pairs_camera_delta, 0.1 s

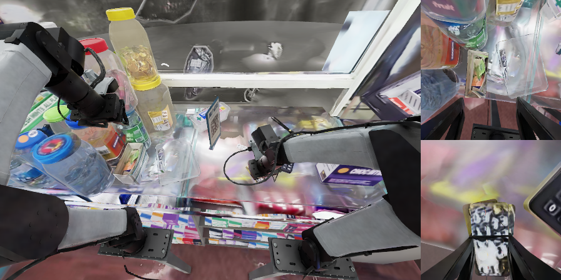R 186 128 617, -3 43 90, 97 -20 12, 39. L -280 -51 456, 1 35 94, 100 -9 3, 59. Camera 559, -4 -69 -72

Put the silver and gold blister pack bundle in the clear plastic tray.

R: position x=-10 y=-33 z=-14 rotation rx=+3.8 ry=-1.1 rz=+0.7 grip=-10 | L: position x=+0 y=+0 z=+0 rotation rx=+0.1 ry=+0.0 rz=+0.1 grip=+1
